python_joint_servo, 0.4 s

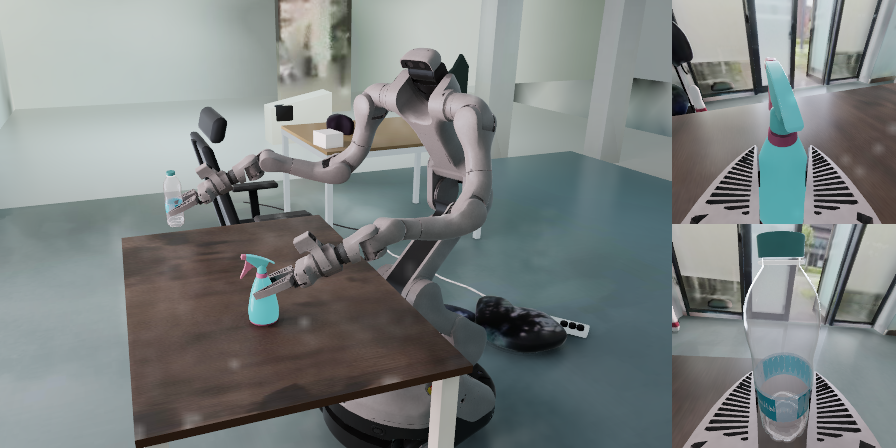R joints -50 -20 34 -96 6 -41 9, 598 -685 130, 79 -43 -42, -43 -90 12, 73. L joints 37 19 16 -91 -10 30 -29, 692 44 98, 69 -59 -42, -65 -76 0, 64. Base. Camera 1506 1319 838, -61 -71 -34, -76 65 0
right.servo_j([-0.876, -0.349, 0.592, -1.673, 0.113, -0.710, 0.155])
right.gripper.move(0.073)
left.servo_j([0.645, 0.340, 0.272, -1.583, -0.175, 0.530, -0.515])
left.gripper.move(0.064)
base.move(0.000, 0.000, 0.000)

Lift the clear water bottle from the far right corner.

right.servo_j([-0.887, -0.346, 0.592, -1.690, 0.117, -0.715, 0.157])
right.gripper.move(0.068)
left.servo_j([0.647, 0.340, 0.272, -1.583, -0.173, 0.527, -0.515])
left.gripper.move(0.103)
base.move(0.000, 0.000, -0.001)
